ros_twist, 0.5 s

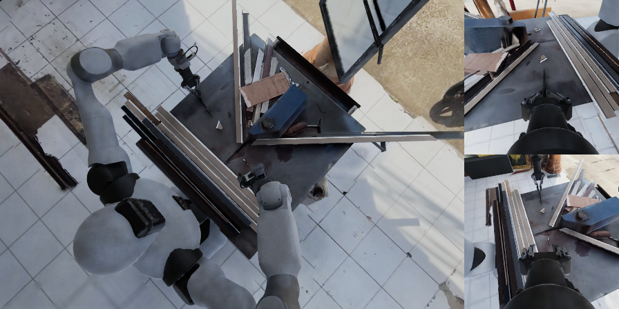R 367 -53 145, 12 46 -88, 97 -26 -1, 59. L 453 355 14, -8 -58 -81, -99 12 0, 9. Camera 222 -126 1219, 13 15 -98, 74 -67 0

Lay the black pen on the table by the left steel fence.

right_twist: {linear: {x: 0.000, y: 0.000, z: 0.000}, angular: {x: 0.00, y: 0.00, z: 0.00}}
right_gripper: {position: 0.060}
left_twist: {linear: {x: 0.001, y: 0.000, z: 0.001}, angular: {x: -0.02, y: 0.00, z: 0.00}}
left_gripper: {position: 0.030}
